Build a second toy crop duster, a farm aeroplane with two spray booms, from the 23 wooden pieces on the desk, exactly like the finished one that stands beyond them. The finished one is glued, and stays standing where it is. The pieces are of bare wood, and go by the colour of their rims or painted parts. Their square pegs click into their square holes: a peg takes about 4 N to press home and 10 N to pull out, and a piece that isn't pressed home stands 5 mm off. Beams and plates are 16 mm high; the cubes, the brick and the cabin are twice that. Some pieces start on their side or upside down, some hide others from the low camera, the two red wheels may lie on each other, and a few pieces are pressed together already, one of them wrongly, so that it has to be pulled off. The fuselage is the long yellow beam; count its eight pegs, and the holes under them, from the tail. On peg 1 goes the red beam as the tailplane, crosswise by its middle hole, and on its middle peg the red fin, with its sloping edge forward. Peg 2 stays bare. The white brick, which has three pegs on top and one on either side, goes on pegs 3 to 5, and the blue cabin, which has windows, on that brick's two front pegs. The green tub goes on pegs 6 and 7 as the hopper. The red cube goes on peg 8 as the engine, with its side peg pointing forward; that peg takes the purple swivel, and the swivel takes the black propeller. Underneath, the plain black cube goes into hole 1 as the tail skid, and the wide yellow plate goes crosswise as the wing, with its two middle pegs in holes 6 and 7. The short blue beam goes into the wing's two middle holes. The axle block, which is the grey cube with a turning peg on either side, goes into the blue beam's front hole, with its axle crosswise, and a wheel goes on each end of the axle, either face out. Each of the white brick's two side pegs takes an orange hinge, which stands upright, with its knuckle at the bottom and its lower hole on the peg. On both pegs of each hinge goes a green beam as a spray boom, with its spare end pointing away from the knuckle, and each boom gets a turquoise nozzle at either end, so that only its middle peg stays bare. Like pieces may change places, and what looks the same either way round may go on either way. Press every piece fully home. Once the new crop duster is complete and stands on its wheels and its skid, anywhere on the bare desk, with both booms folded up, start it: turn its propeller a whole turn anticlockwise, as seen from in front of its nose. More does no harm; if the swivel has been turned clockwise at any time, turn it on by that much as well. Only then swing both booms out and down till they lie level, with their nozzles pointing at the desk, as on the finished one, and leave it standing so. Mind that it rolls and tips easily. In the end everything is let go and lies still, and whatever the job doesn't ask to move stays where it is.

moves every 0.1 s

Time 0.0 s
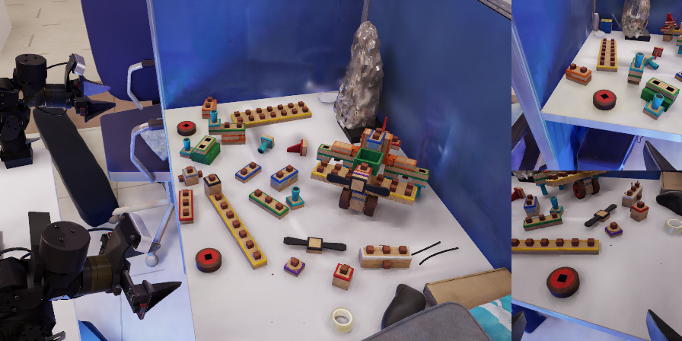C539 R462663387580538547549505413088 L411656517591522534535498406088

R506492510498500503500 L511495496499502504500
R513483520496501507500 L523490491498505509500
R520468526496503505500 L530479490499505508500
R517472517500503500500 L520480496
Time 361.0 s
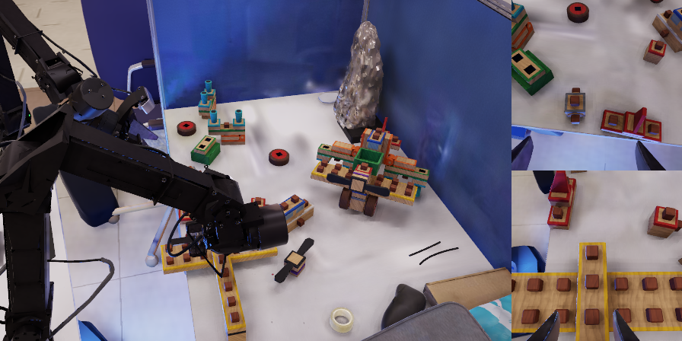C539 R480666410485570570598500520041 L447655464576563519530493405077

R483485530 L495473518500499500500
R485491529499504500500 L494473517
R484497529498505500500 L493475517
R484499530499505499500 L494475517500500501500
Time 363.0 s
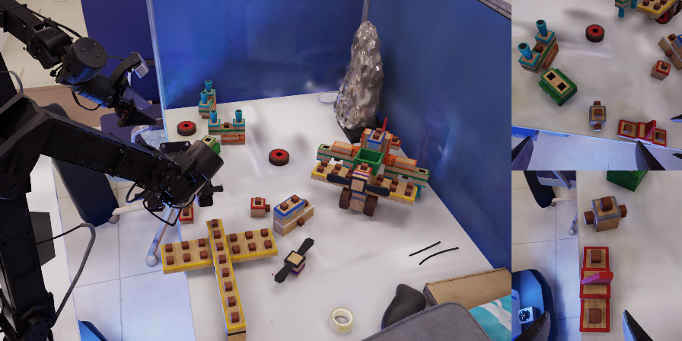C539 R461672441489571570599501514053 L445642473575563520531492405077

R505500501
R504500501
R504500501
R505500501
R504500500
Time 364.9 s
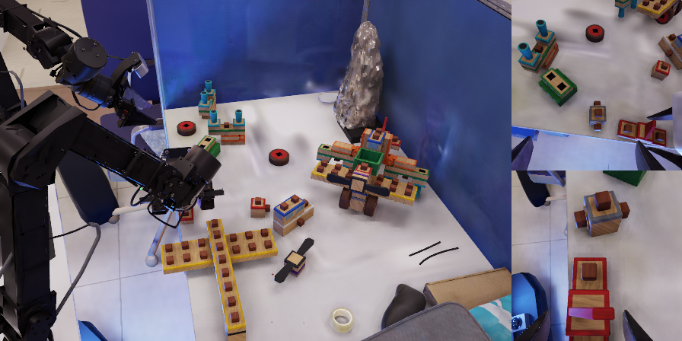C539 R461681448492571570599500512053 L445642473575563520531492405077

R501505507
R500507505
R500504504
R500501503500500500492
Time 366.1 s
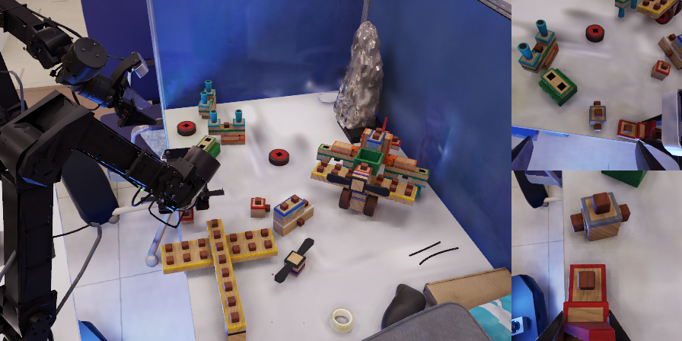C539 R461682450492571570599499511031 L445642473575563520531492405077

R500501500500500500470
R500501500500500500470
R500500500500500500470
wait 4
R500485499
R500471499
R500473500
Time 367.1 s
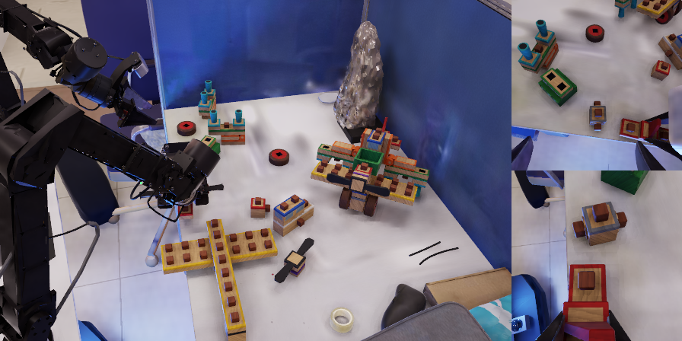C539 R461677450493571570599499511031 L445642473575563520531492405077

R502472494501503500490
R502471487500506501490
R504468487500507500490
R506471482500510501490
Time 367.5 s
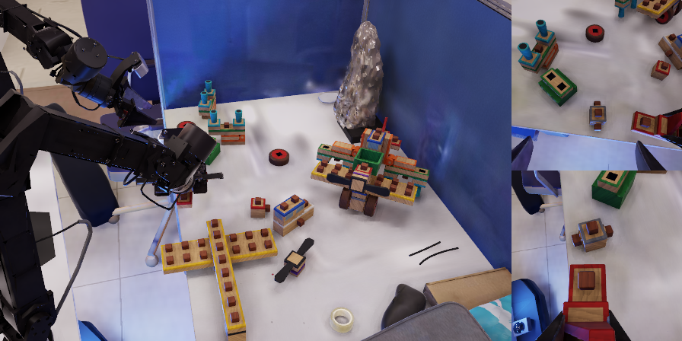C539 R462667446498571571600499504031 L445642473575563520531492405077

R508472476500512501490
R509471473500514501490
R510477470500516501490
R511482466500518501490
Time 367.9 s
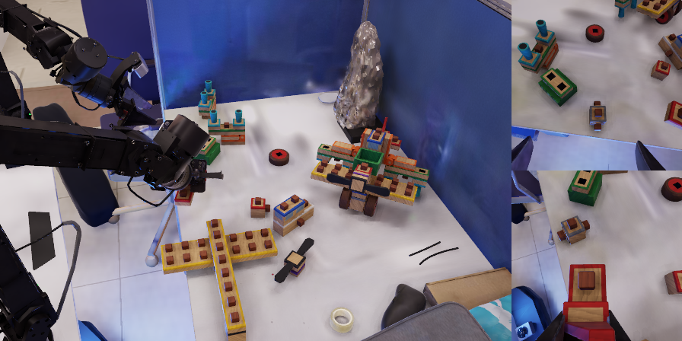C539 R466657436510570570599499486031 L445642473575563520531492405077

R509489472499514501490
R508492475500513501490 L504504486500505497500
R508494473500514501490 L509508471500511495500
R510493472500515500490 L511509464499513493500
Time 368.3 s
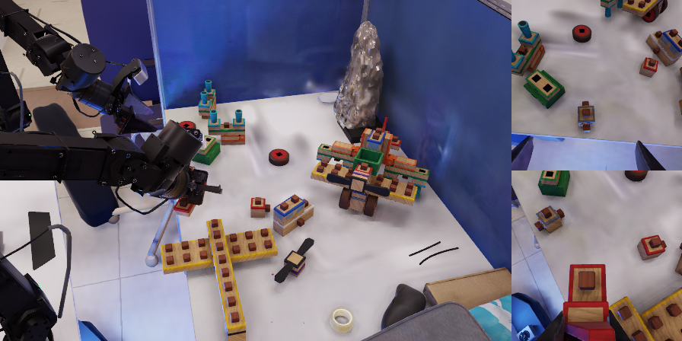C539 R469654426522571567595500469031 L446644467579560514523492403077

R511494473500515500490 L511508464499513492500
R510496472500515500490 L512508463499514492500
R509497472500514500490 L511508464500514492500
R510497472501515500490 L511507464500514492500
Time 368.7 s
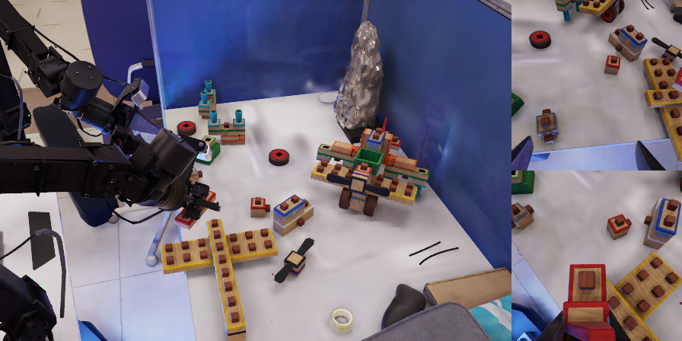C539 R472653417533571562589499454031 L450648455584554501508490401077

R510497471501515500490 L511507462499514491500
R510497473500515500490 L511507463499513492500
R510498473500515500490 L510506463499514492500
R510499471500515500490 L511506462499514491500
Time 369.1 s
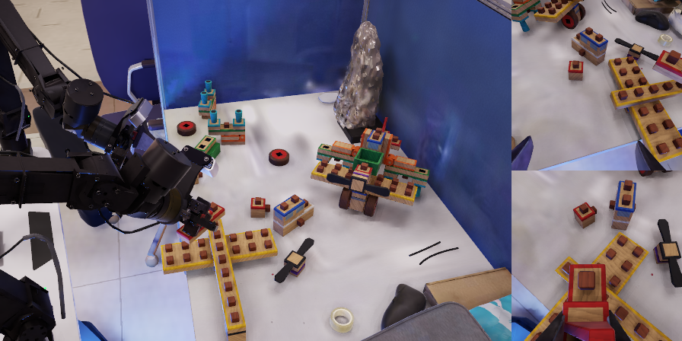C539 R476653405545571554577499436031 L454652441588546485488490401077

R509499472500515500490 L510506464499514491500
R509499472501515500490 L509506463499514492500
R510500471501515500490 L510505462499514491500
R510500472500514500490 L510504463498514491500
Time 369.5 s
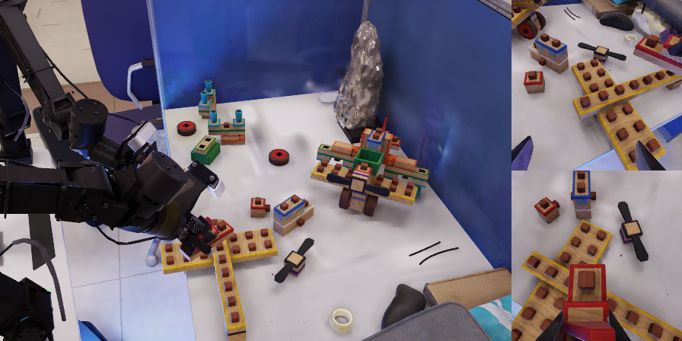C539 R480653395555571544563500423031 L458657428587539470471491405077

R510501472500514500490 L510503463498514491500
R510501471500515500490 L510502461498515491500
R509501472500515500490 L509502462498514491500
R509501472500515499490 L508503462499514491500
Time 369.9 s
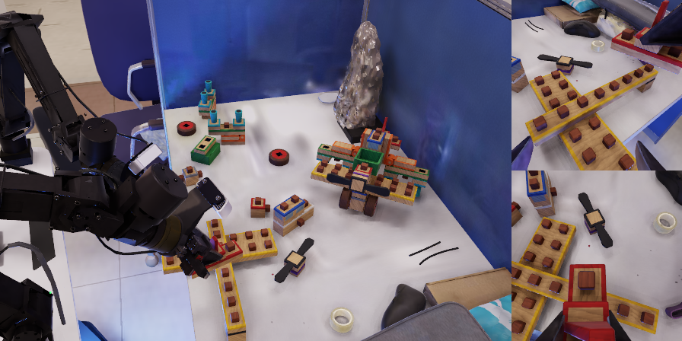C539 R483654384561572533548500412031 L462661414584531455455493411077

R509503472500515499490 L508503463499514491500
R510502474501514499490 L507503465499514492500
R508499483501509498490 L504500477498509494500
R507499486501508498490 L503498481498508495500
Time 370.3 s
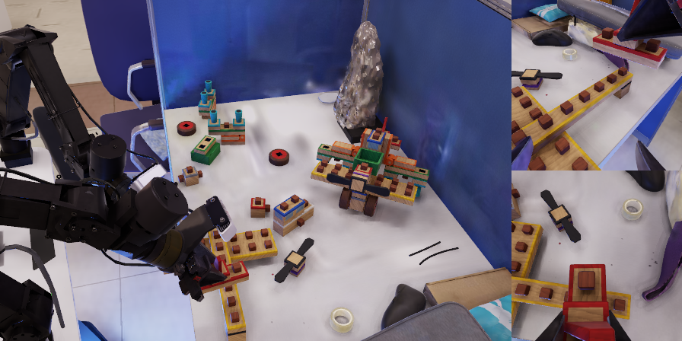C539 R485655376565572524535500406031 L464664404579525444443497418077

R507500487500507498490 L503498482498507495500
R507501486500507498490 L503500481499507495500
R506500489500506498490 L502500485499506496500
R505500491500505499490 L501498487499505496500
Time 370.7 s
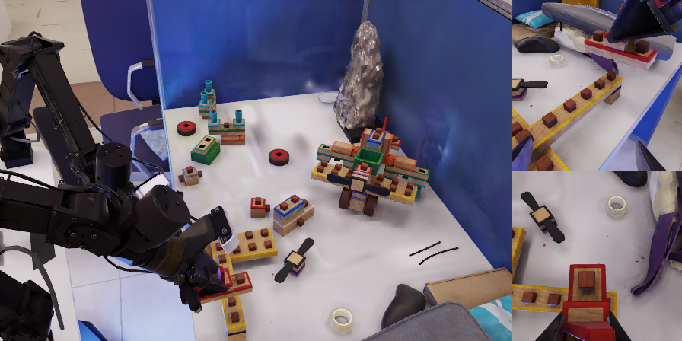C539 R487657372567572519528500404031 L466665399576522438437499422077

R505499492500505499490 L500497489499505496500
R504499492500504498490 L500498490499504497500
R504498493500504498490 L500498490499504497500
R504498493500504498490 L501498490499504497500
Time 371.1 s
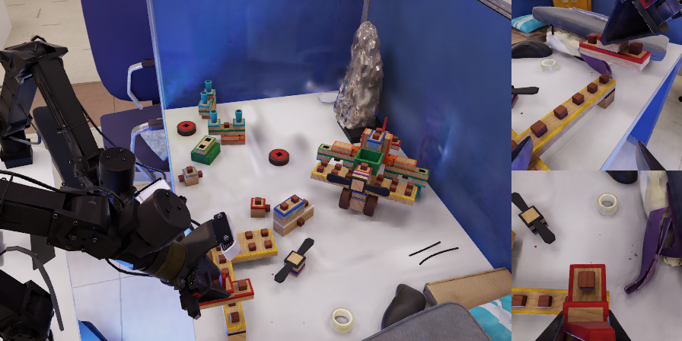C539 R487657370567572516523500403031 L467666396574520435434500425077

R504498494500503498490 L500497491499504498500
R504498496 L499497494499503498500
R503498498 L499497496
R502498498 L498498498
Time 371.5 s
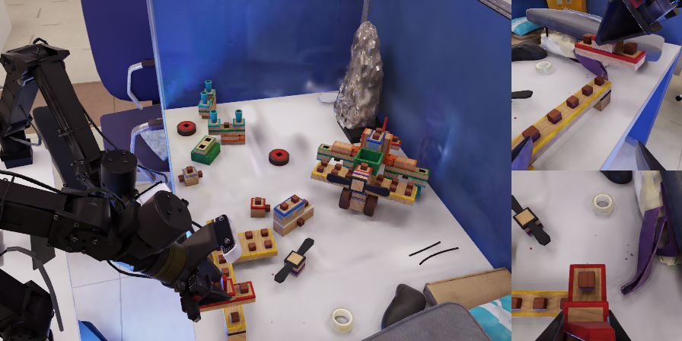C539 R488658369568572515522500402031 L467666394572519434432501426077

R502497498 L499496498
R502497499 L498496498
R502497500 L498496498
R501498500 L499497499
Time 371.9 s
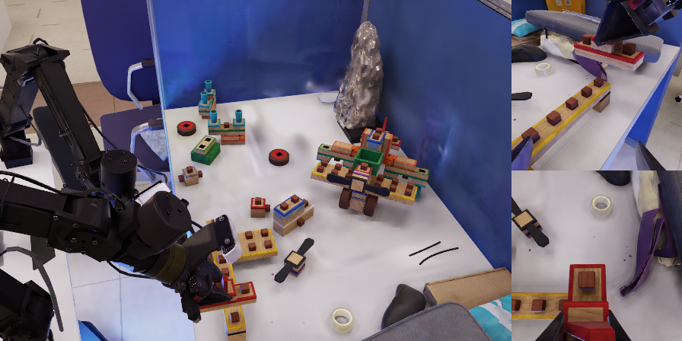C539 R488657369569571515521500402031 L467666394572518433432501427077

L499498499
hold
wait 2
R503508500
R506515501
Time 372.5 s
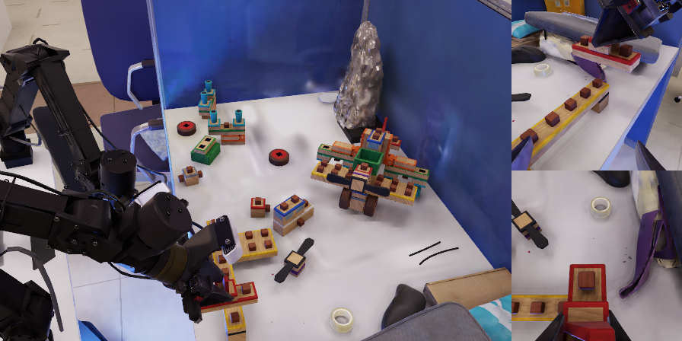C539 R489659368569571515521500402031 L467665394572518433432501427077

R506516501
R506512501
R505510501
R504509500
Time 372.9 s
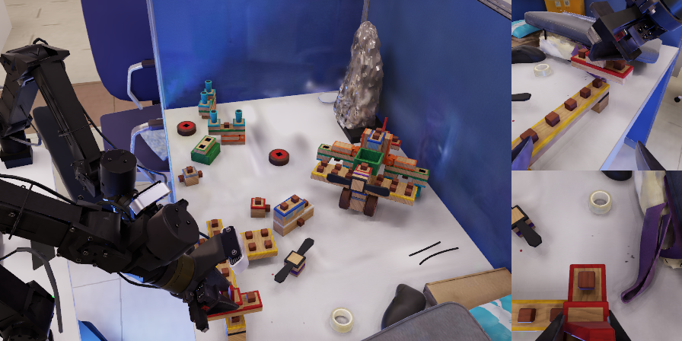C539 R491663369569571514521500402031 L467665394572518433432501427077

R503508501
R503507501501501500490
R502506501
R501506500
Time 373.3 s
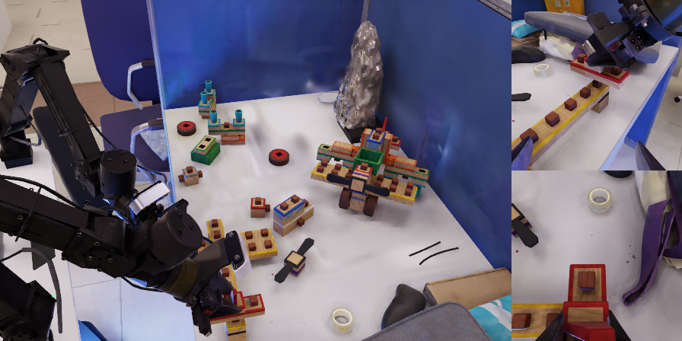C539 R492666369569571514520500402031 L467665394572518433432501427077

R500507500
R500506500
R500502501
hold
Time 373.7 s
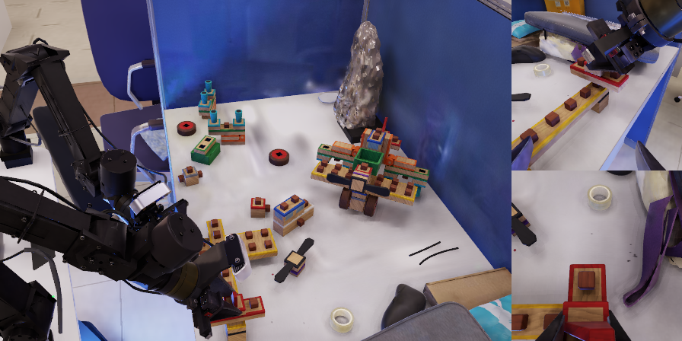C539 R492667369569571514520500402031 L467665394572518433432501427077

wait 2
R499501501
R499501501
R499502501
R500503500
R500502500
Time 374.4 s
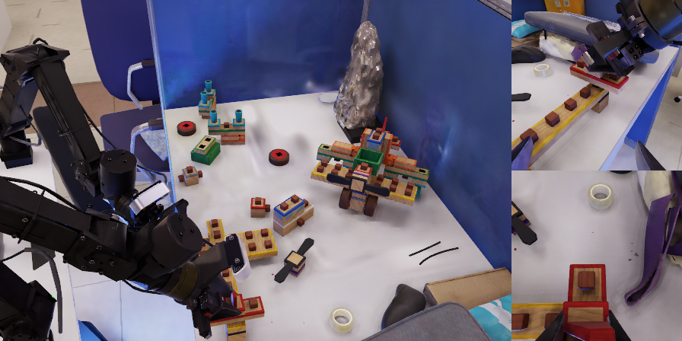C539 R491668369569571514520500402031 L467665394572518433432501427077

R500502500
R500502500
R500502500
R500503500
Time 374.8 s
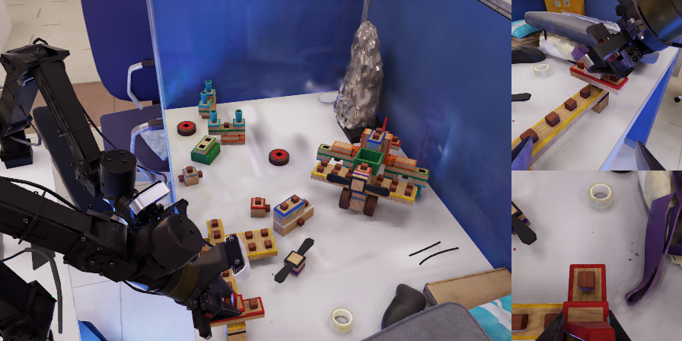C539 R491668369569571514520500402031 L467665394572518433432501427077

R500503500
R500504500
R500505500
R498508500499499501490
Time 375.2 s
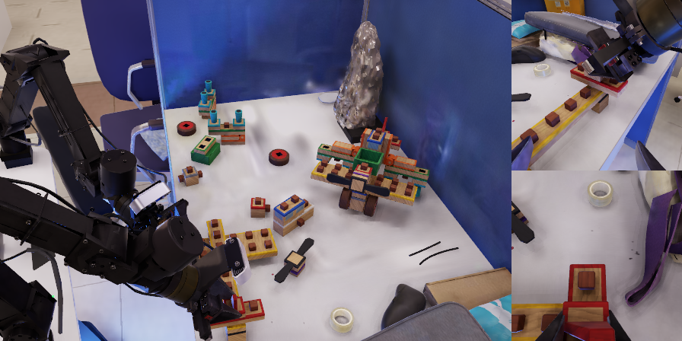C539 R492669369569571514520500402031 L467665394572518433432501427077

R497510500499499502490
R494512499499500504490
R491515499499500506490
R489516499499500507490
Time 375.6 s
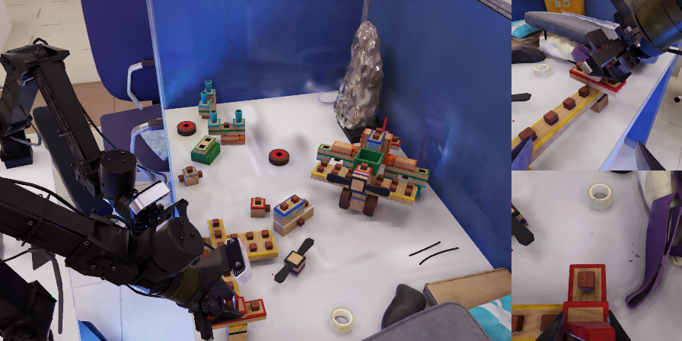C539 R492669369570570514520500402031 L467665394572518433432501427077

R488518498499500508490
R487519498499500508490
R486520498498500509490
R487518498498499508490
R487517498499500508490
R491513499499500506490
R494509500499500504490
R495507500499499503490
R497504500500499502490
R497504500
R497505500
R497505500
R497505500
R497505500
R497505500
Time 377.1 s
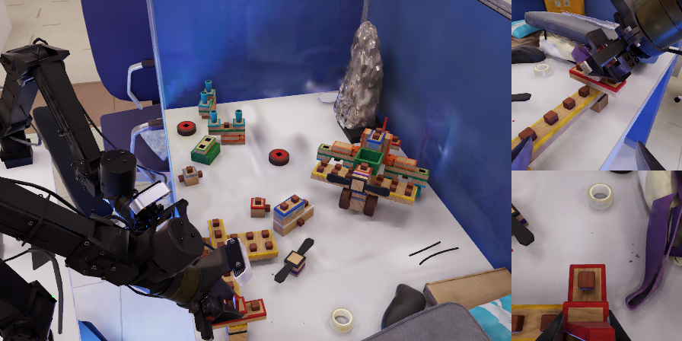C539 R492669369570570515520500402031 L467665394572518433432501427077

R497505501
R497504500
R497504500
R497504500
R497504500
R497504500
R497504500
R495507500499500503490
R492511500499500504490
R489515498499500506490
R487518498499500508490
R485521498498500510490
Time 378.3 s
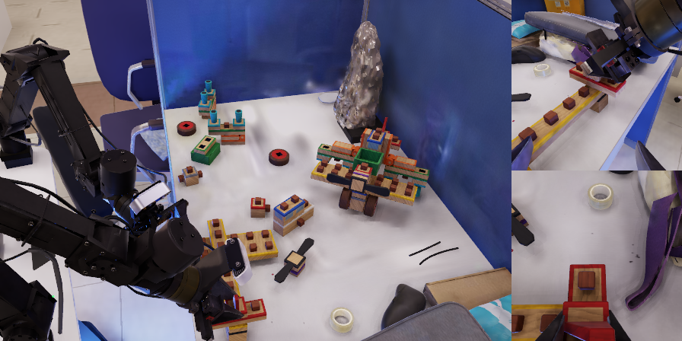C539 R492669369570570515520500402031 L467665394572518433432501427077

R483523498498500511490
R481524497498500511490
R480526497498500512490
R481524497498500511490
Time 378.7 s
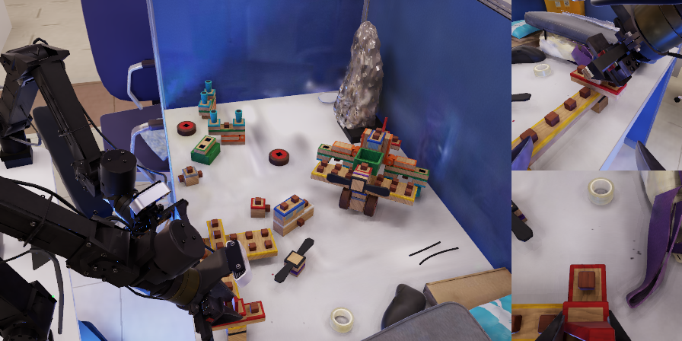C539 R492671369569571515520500402031 L467665394572518433432501427077

R484518498499501509490
R489511499499500506490
R494505499499500503490
R497502500500500501490
R499499500500500500490
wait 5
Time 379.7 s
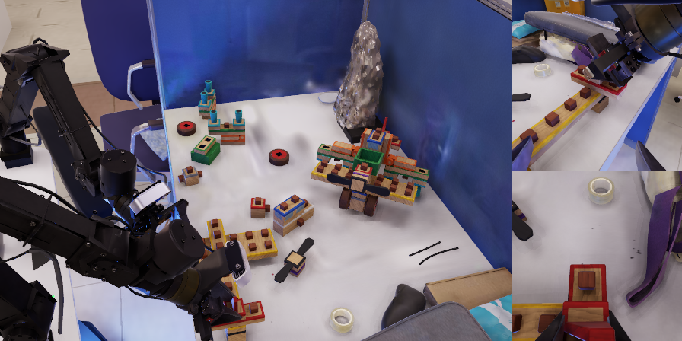C539 R492671369569571514520500402031 L467665394572518433432501427077

hold
hold
hold
R500500500500500500516
R500500500500500500516
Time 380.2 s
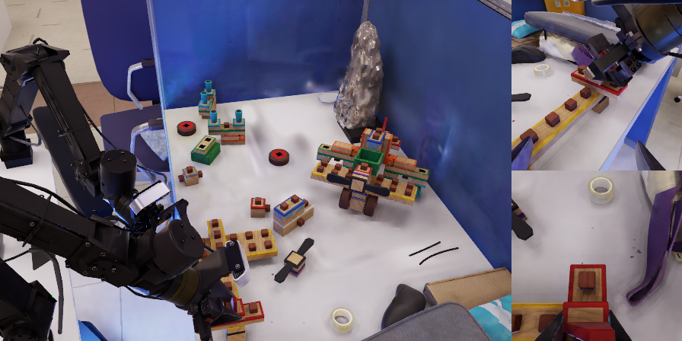C539 R491671369568572514520500402038 L467665394572518433432501427077

R500500500500500500514
R502498500
R502497501
R502497501
R502498500
R497491498
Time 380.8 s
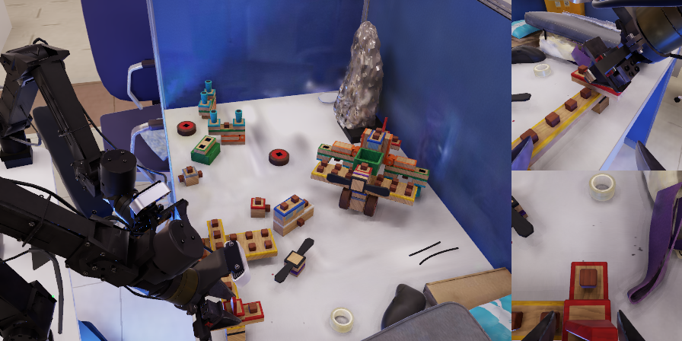C539 R491671369568571515521500402045 L467665394572518433432501427077

R491485497
R479475495
R471469494
R479481496
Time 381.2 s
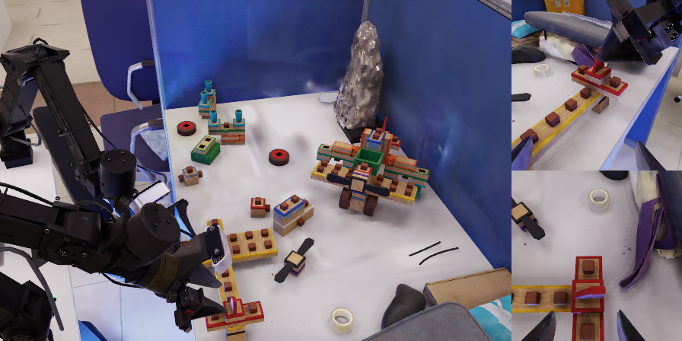C539 R486661368571569514520500402045 L467665394572518433432501427077

R489497499500500503500
R496505500500500503500
R498502500
R498502500
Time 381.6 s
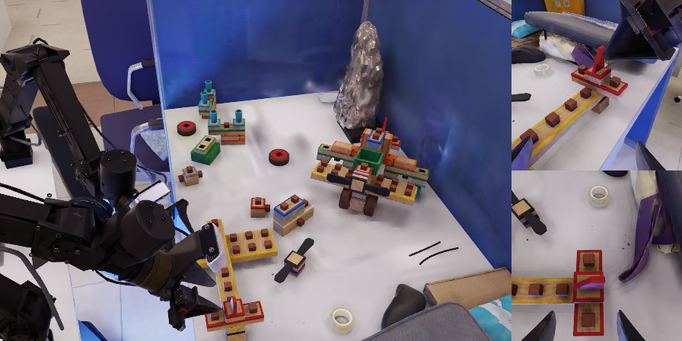C539 R483660367570571514520500402045 L467665394572518433432501427077

R499502500
hold
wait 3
R509485510500493500500
R519470520500487500500
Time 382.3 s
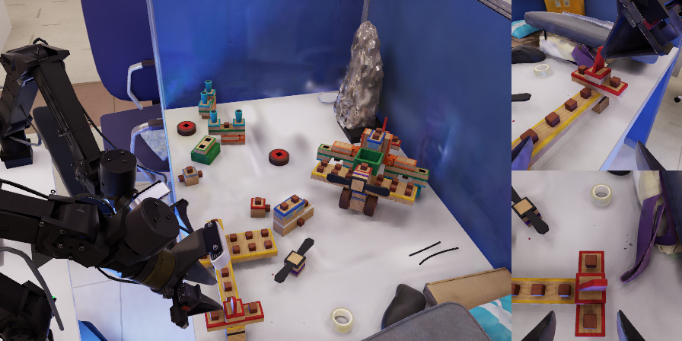C539 R485657369568572517524500403045 L467665394572518433432501427077

R526469528500482498500
R525481529500480499500
R515493520500486500500
R516494521500485500500
